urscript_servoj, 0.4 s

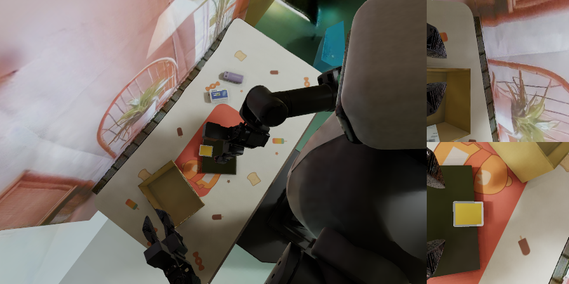R joints -6 -14 45 -105 -54 64 -47, 292 26 87, 35 18 -92, 46 -89 0, 65. L joints 7 83 -64 -107 59 -34 20, 325 337 186, 80 -26 -54, -30 -95 3, 29. Camera 187 202 1031, 13 -19 -97, -82 -57 0
servoj([-0.1035, -0.2400, 0.7900, -1.8317, -0.9388, 1.1118, -0.8220]) # right
rq_move(77) # right
servoj([0.1277, 1.4406, -1.1121, -1.8701, 1.0353, -0.5901, 0.3517]) # left
rq_move(174) # left

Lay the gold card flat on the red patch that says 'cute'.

servoj([-0.2133, -0.1550, 0.8195, -1.6055, -0.8935, 1.0805, -0.7418]) # right
rq_move(100) # right
rq_move(171) # left
